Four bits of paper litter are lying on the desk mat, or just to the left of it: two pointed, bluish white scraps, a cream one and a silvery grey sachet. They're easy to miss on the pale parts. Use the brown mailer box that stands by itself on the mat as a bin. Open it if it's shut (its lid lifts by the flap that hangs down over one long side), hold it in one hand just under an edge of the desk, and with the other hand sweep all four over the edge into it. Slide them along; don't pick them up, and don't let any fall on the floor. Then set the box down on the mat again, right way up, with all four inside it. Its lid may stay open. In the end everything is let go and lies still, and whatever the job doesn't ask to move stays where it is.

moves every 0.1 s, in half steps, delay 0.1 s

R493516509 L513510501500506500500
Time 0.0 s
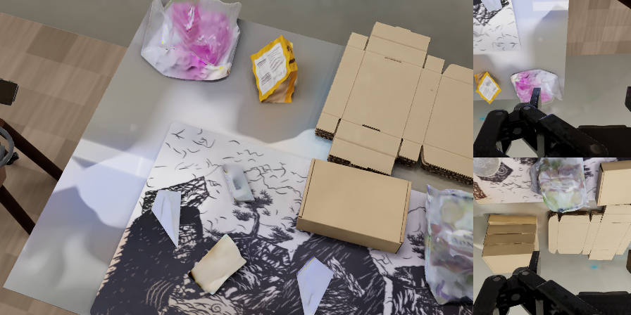C564 R591643293516588545406501533088e524600158 L418648350513589543405498533088e381600206

R485530522498500501500 L529518501500512500500
R473556542496500502500 L555536502500520496495
R466570554494500502500 L571546504502526495495
R462582562 L587558506502534495491
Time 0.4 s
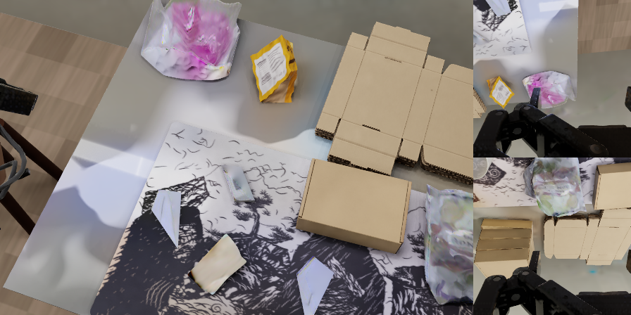C564 R587651298516589543406501533088e526597162 L426653350518589541410498543085e378599209

R460584563496502502500 L594560505502536495500
R457584562494502502500 L596562506501536493492
R459584561494500502500 L594560505501536493500
R457586556495500504500 L594562505502536495492
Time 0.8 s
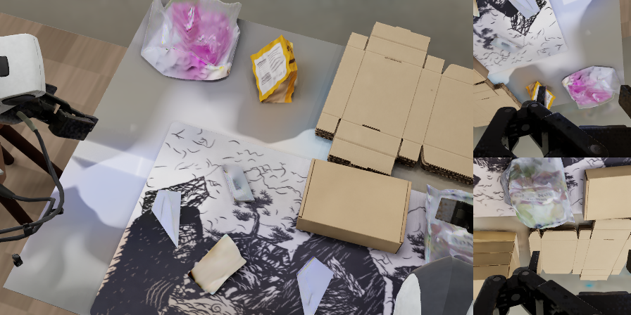C564 R578669311515591539406501533088e532585175 L445666350531588536424500565076e372591223

R452588549 L595560507500536496500
R445590539496500502500 L596560506499536494492
R444590531496500502500 L596558506501536493500
R441592521502498499486 L595560507501536493493
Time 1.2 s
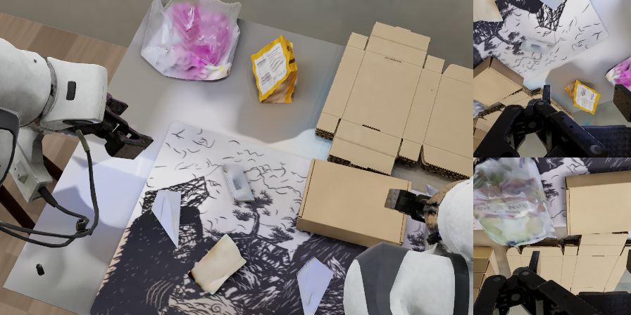C564 R568687319513592536406500533088e536577195 L465679350542587526444502583067e373581247

R441590515507498497486 L594562505502536495500
R436592499511498495477 L595560509500536496493
R434590494509496496487 L597560508501536493500
R434586487510496498478 L595562509501536493492
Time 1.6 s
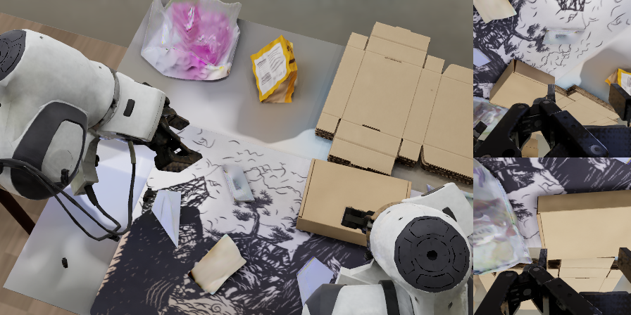C564 R556704321513591540405500531074e536574211 L482690350549585516465502594060e381577271

R429590483510496498487e421528604 L599568507501540493500e571524630
R415602474512496497478e390548615 L601568507502540495493e572532626
R425590473508496499486e408544594 L585560509503532497500e564530603
R412612464508496499489e372570607 L591566509503534497500e566542609
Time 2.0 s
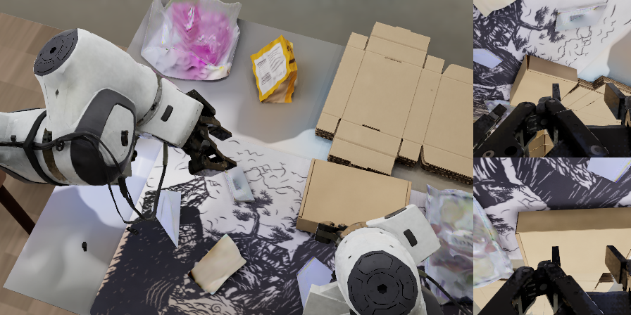C564 R549714321514588544404501529052e528576223 L497698350555583506485503599051e390579290

R424600465505496502500e396562593 L566552506501526497500e546536582
R439586465e420552576 L576558509501530497495e548550592
R456568469e449538559 L585564509501534497495
R474540481e476522536 L597566508500536496493
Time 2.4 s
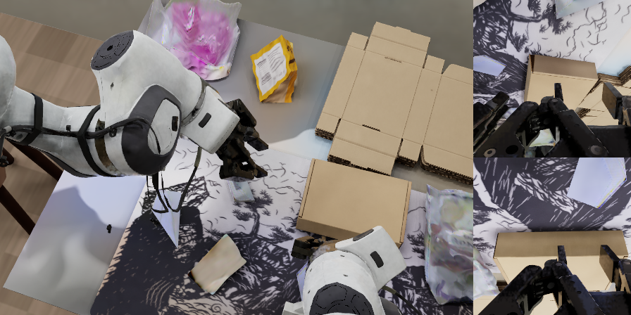C564 R539725317515586548404501528041e515583232 L514710351557582494509501600045e401588308

R492512497 L594566510500536496500
L552536510502520499500
L517510508
L490494502e489494496
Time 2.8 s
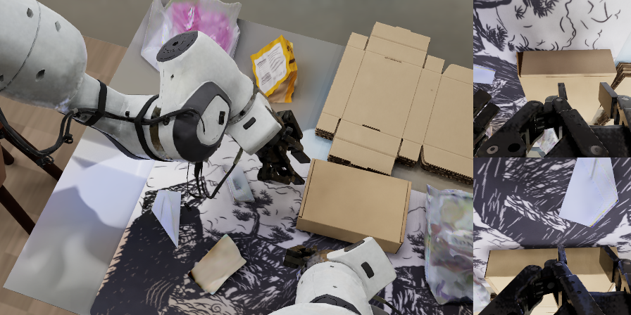C564 R537728316514587548404500527041e512585237 L529721352557581483528500596040e411601323

L495498498e490500502
hold
hold
hold
